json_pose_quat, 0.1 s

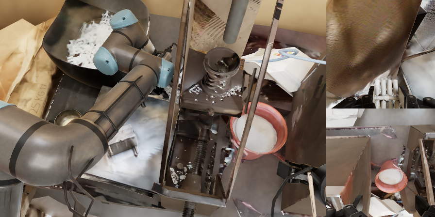R 373 -298 345, 49 -1 -87, 0 100 -2, 88. L 692 46 16, -19 -50 -85, -94 35 1, 45. Camera 136 -42 968, 45 9 -89, 19 -98 0
{"right": {"position": [0.373, -0.298, 0.345], "rotation": [0.252, -0.002, 0.968, -0.008], "gripper": 0.088}, "left": {"position": [0.692, 0.046, 0.016], "rotation": [0.230, 0.550, -0.787, 0.156], "gripper": 0.045}}

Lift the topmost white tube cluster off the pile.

{"left": {"position": [0.681, 0.057, 0.049], "rotation": [0.229, 0.550, -0.788, 0.158], "gripper": 0.004}}
